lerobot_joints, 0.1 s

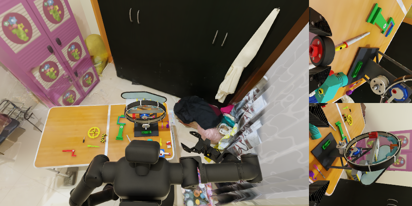R joints 2 -103 67 -114 -53 -57 7, 301 -275 327, 61 75 -27, 78 -63 0, 105. L joints 28 34 -50 -90 47 -41 16, 222 131 52, 87 -23 -43, 2 -87 50, 63. Camera -142 -42 1521, 52 -1 -85, 2 -100 2
{"right_j1.pos": 1.8, "right_j2.pos": -103.2, "right_j3.pos": 66.9, "right_j4.pos": -113.7, "right_j5.pos": -52.8, "right_j6.pos": -56.6, "right_j7.pos": 7.4, "right_grip.pos": 100, "left_j1.pos": 28.2, "left_j2.pos": 33.6, "left_j3.pos": -49.8, "left_j4.pos": -90.0, "left_j5.pos": 47.4, "left_j6.pos": -41.4, "left_j7.pos": 16.4, "left_grip.pos": 60}

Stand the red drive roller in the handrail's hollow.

{"right_j1.pos": 1.8, "right_j2.pos": -103.2, "right_j3.pos": 66.9, "right_j4.pos": -113.7, "right_j5.pos": -52.8, "right_j6.pos": -56.6, "right_j7.pos": 7.4, "right_grip.pos": 100, "left_j1.pos": 32.3, "left_j2.pos": 37.7, "left_j3.pos": -50.1, "left_j4.pos": -96.2, "left_j5.pos": 45.1, "left_j6.pos": -42.4, "left_j7.pos": 19.5, "left_grip.pos": 21}
